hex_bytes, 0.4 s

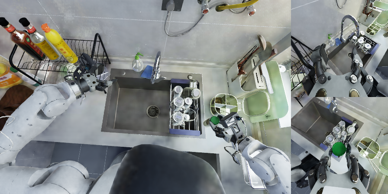R 328 696 116, -41 58 71, 86 0 50, 44. L -159 582 302, 70 37 61, 66 0 -75, 74. Camera 931, 0 95 32, 100 0 0

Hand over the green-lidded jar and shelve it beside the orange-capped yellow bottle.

8B07A286183B8107C9FFF7E08B787977C7F383B60F
